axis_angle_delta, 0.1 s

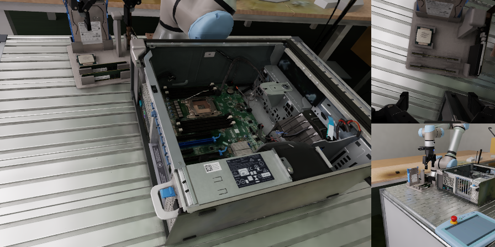R 190 -232 185, 0 0 -100, -27 96 0, 88. Camera 730 -263 476, -58 32 -75, 29 94 17

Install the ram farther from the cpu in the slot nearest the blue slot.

position: -0.7 -1.0 -4.2; rotation: 0.00 0.00 1.00 10.8
